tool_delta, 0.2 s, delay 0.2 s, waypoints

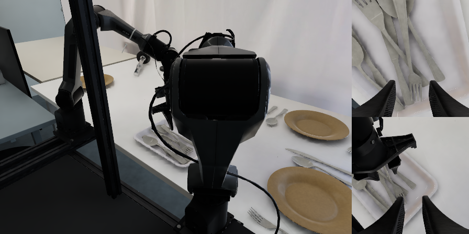R 73 296 621, -2 79 62, 100 -2 6, 20. L 4 426 704, 10 99 -9, 93 -6 37, 38. Camera 510, 0 49 87, 100 0 0

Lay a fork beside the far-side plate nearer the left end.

R477469476508503492501 L502497500502500500501
